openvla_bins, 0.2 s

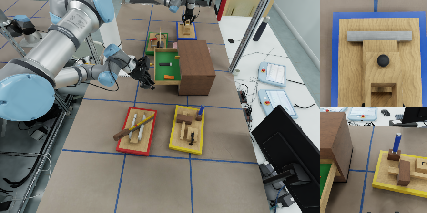R -45 -125 977, 61 45 66, 1 82 -57, 37. L 277 -840 1677, -1 50 86, 100 4 -1, 50. Camera 1006, 1 -57 -82

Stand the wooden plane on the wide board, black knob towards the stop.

128 128 128 128 128 128 106 128 128 128 128 128 128 28
